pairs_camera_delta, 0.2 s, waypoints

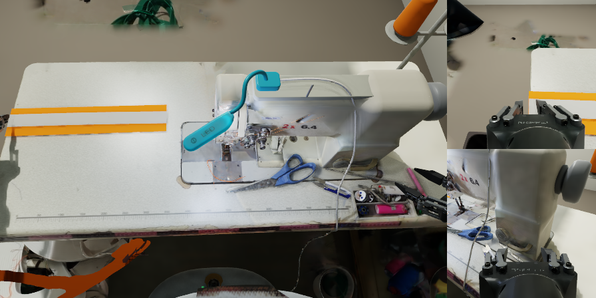R 408 63 684, -49 -43 76, 84 -48 26, 61. L -574 -84 803, -11 -36 93, 99 -9 9, 24. Camera 756, 5 -41 -91

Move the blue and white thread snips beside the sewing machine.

R: position x=-62 y=+27 z=+63 rotation rx=+1.8 ry=-4.4 rz=-6.1 grip=-17 | L: position x=+3 y=+0 z=-2 rotation rx=-0.5 ry=-0.3 rz=+0.3 grip=+1
